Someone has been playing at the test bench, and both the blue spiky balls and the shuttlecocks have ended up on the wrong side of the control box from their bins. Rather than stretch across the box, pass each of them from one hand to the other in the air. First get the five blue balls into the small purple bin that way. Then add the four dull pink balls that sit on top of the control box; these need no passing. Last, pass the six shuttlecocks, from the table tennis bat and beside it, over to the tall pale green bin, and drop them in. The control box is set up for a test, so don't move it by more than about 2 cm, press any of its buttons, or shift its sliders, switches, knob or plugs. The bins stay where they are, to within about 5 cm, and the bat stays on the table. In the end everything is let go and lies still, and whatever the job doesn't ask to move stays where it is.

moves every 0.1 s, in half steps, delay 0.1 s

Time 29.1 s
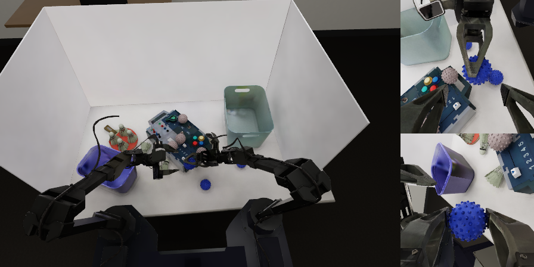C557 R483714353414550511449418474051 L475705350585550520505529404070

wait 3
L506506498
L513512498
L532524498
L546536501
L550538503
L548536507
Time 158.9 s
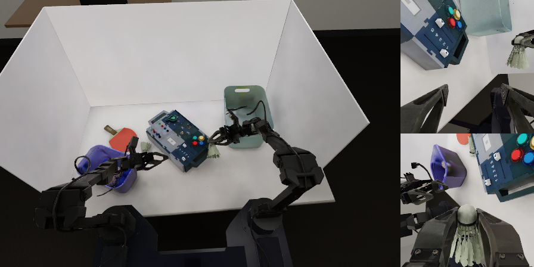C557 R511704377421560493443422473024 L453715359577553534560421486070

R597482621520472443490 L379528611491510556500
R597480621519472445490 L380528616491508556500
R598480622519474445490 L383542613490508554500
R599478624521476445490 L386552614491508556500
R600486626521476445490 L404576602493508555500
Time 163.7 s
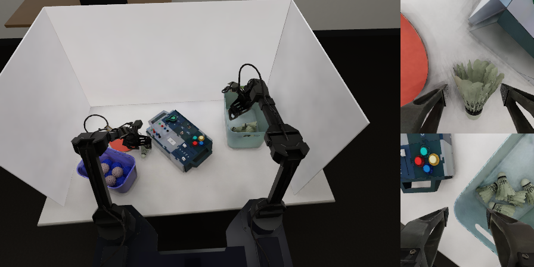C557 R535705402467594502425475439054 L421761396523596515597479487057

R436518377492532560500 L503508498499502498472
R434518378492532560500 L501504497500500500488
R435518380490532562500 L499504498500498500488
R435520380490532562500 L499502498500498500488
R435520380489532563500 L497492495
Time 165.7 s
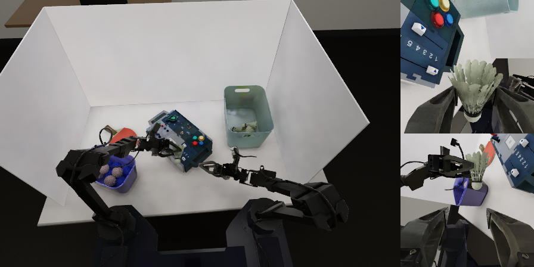C557 R497708344409525533466409476054 L478716364589545509546413480042

R502506499 L565464457497502478490
R502506499 L544476469497502488490
L519490482
L507498488
L501500490
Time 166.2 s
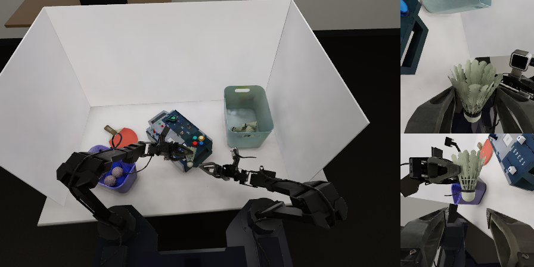C557 R498709344409526532466409477054 L488711360593536508537409480042

L499502491
L499502491
L500502493
L500500493
L501500494
L501500494
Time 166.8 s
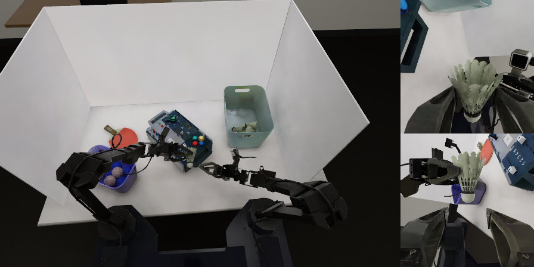C557 R498709344409526532466409477054 L488711359593536507537409481042

hold
hold
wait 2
R492502503
R482504505
R460510512503498501500
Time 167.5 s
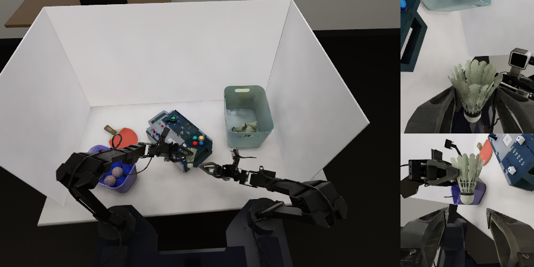C557 R497710344409527533465409477054 L488711358593536507537409481042

R439512521506498501500
R434508527
R437504525
R452500522
R462496518
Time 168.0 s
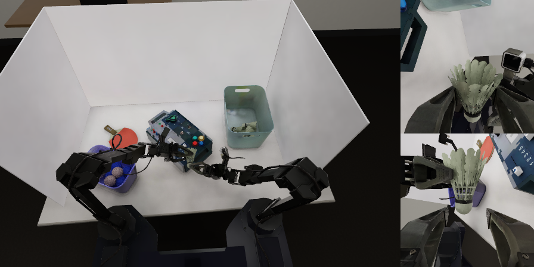C557 R486715347409527532465410476054 L488711358593536507537409481042

R477492513
R487490509
R492490506
R492490506
R489488505504498502460
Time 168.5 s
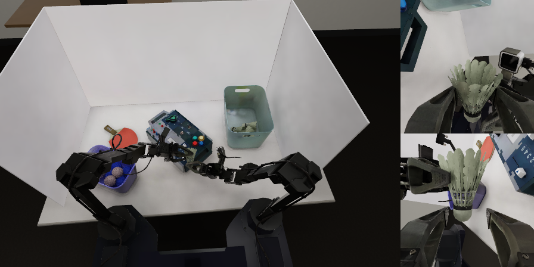C557 R484715349409527532464410476054 L488711358593536507537409481042

R487490506504498502460
R489492502501498502470
R497498502500500500487
R497498502500500500488
R497498502500500500488
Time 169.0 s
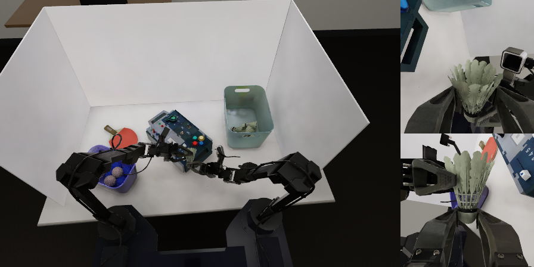C557 R483714349409526532466409475023 L487711358593536507537409481042

R497498502 L500498500500500500530
R497498502 L499498498500500500530
L499500498500500500521
L496498505500498500505
L496500505
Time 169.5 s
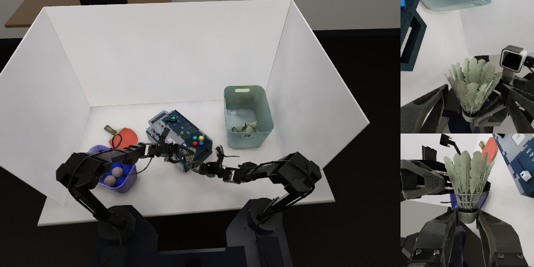C557 R482714349409526532466410475023 L488711358593536507536409481070

L496498505
R511496495 L488498503
R523494492 L479494502
R558486493 L455486501
R586484496 L435478503
R602480524493504486490 L423474500
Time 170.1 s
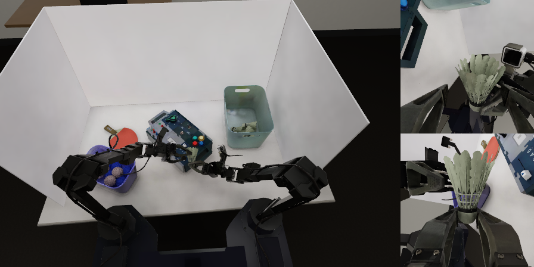C557 R489711349408525531467409475023 L482708357593536507536409481070

R578488527493504483490 L448484498
R582488549493504471490 L448486498
R556490537496500476490 L466492499
R574486568492506467490 L468492502
R586484590485506455490 L474494500
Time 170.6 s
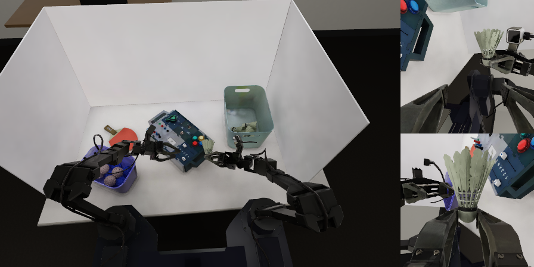C557 R505708357414542530453413485023 L473704357593536507536409480070

R601478620481510446490 L481498500
R602476629481510443490 L488500503
R599478628480508444490 L493502504
R600476630480508444490 L495502503
R603476631480508444490 L495502503
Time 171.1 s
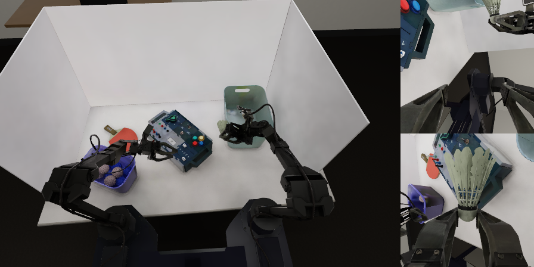C557 R525703383440577523422438504023 L471704357593536507536409480070

R603474631479508442490 L495502503
R605480630480510444490
R603486631480510444490
R597514625479510447490
R592540617479510447490
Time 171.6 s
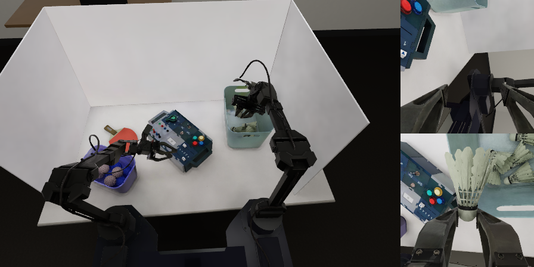C557 R546703411478597507404477518023 L470704357593536507536409481070

R565562580486508457490
R536572548492506469490
R514552524499502484490
R507532517504502492490
R503506512508502497490
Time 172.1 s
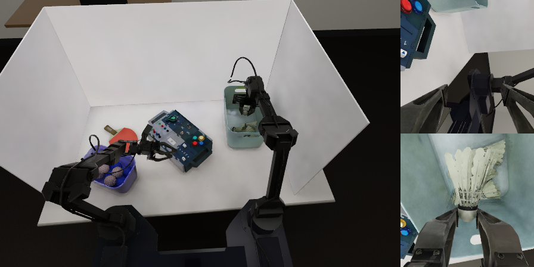C557 R554718421499600497402500522023 L470704357593536507536409481070

R503496505506502498490
R504490502
R503490501
R503490501
R503490501
R501490502
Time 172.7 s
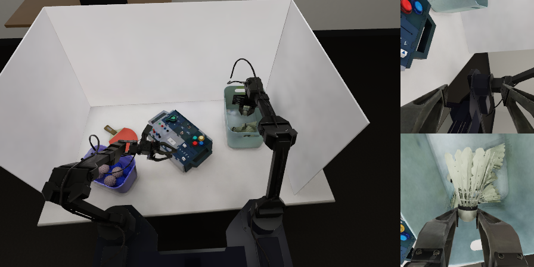C557 R555719422500600498403500522023 L470704357593536507536409481070

R501488502
R501488502
R500488500
R500492500
hold
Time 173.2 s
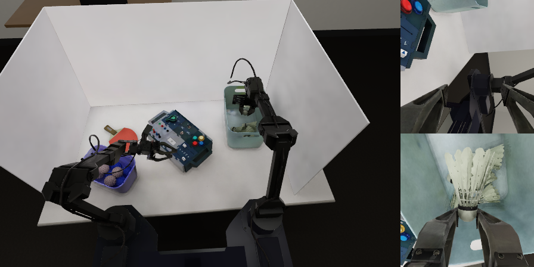C557 R555718422500600499403500523023 L470704357593536507536409481070

hold
hold
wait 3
R500500500500500500540
R500500500500500500540
R500500500500500500538
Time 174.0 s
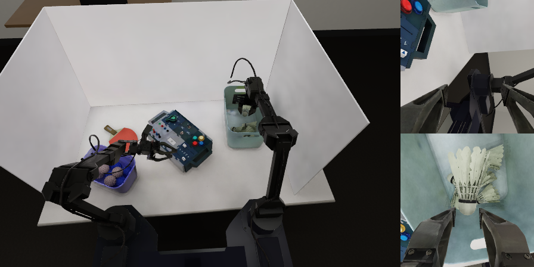C557 R555718422500600500403500523052 L470704357593536507536409481070

R500500500500500500519
R500502500500500500507
hold
hold
hold
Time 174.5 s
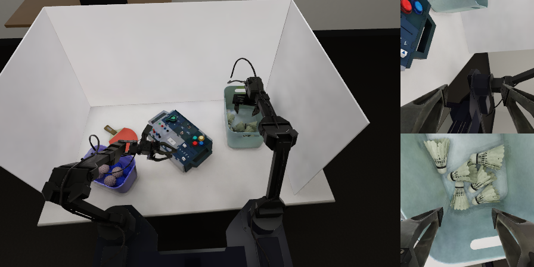C557 R555718422500600500403500523069 L470704357593536507536409481070

hold
hold
R500490500
R500484500
R500462493
R501440490
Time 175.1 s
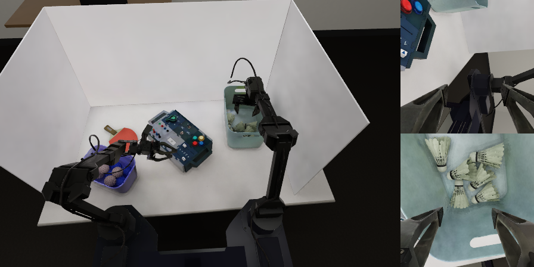C557 R555717420500600498403501523069 L470704357593536507536409481070

R501428480
R502432470
R500450471
R501474476
R500492486
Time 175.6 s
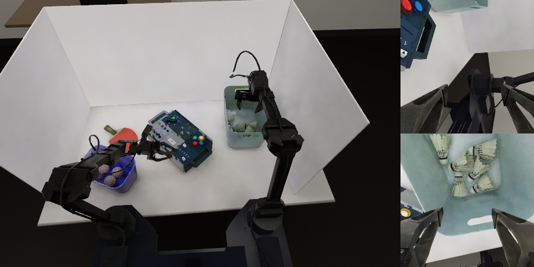C557 R555704415500600501403500523069 L470704357593536507536409481070

R500500493
R499504496
R499504498
R499506498
R499504498
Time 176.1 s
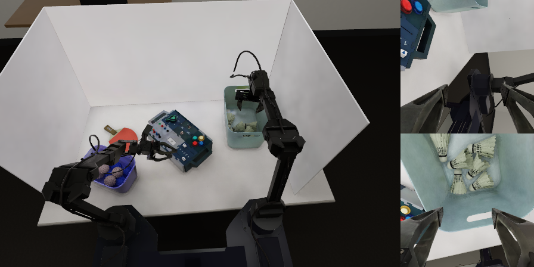C557 R555703414500600500403500523069 L470704357593536507536409481070

R499504498
hold
hold
hold
hold
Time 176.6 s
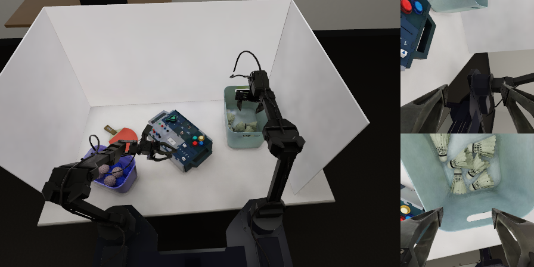C557 R555703414500600500403500523069 L470704357593536507537409481070

hold
hold
hold
hold
hold
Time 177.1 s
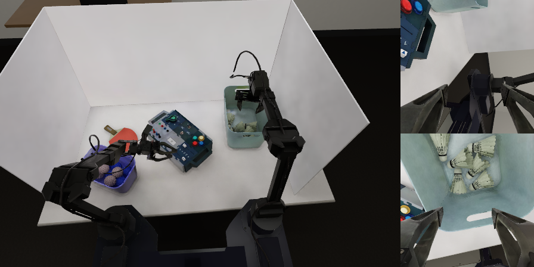C557 R555703414500600500403500523069 L470704357593536507536409481070

done
